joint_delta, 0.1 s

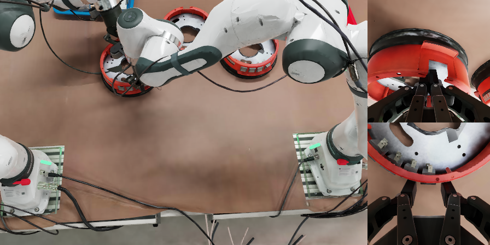R joints 61 40 6 -91 -6 129 32, 283 110 63, 0 0 -100, 61 -80 0, 42. L joints -34 33 7 -107 -33 117 -37, 435 181 48, -44 -23 -87, 49 -87 -2, 0. Camera -249 8 1085, 34 -2 -94, -7 -100 0

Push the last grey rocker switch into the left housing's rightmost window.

R508478499460503519531499 L501517494479484540524499
